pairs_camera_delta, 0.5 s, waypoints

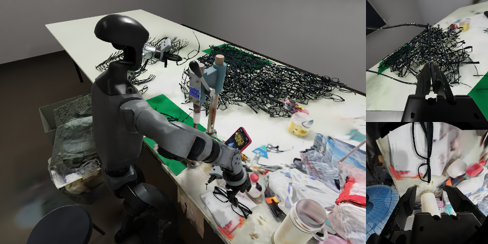R 182 230 633, 34 78 52, 69 -58 43, 59. L -14 -321 1053, 95 13 29, 3 88 -48, 3. Camera 665, 0 -76 -65

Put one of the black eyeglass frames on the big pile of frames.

R: position x=+0 y=+0 z=+1 rotation rx=+0.5 ry=+0.0 rz=+0.0 grip=+1 | L: position x=+39 y=-33 z=-14 rotation rx=+2.1 ry=+2.3 rz=-5.3 grip=-3
